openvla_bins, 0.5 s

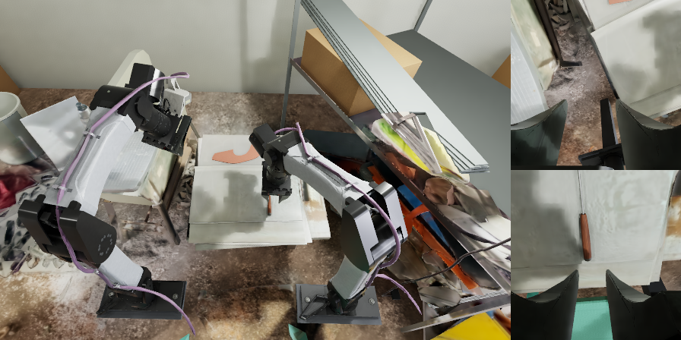R 55 82 805, -1 38 93, 100 7 -2, 29. L -228 -61 743, 16 13 98, 92 34 -20, 54. Camera 811, 1 -53 -85

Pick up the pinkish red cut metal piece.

126 112 107 112 120 153 87 158 125 158 124 142 153 158
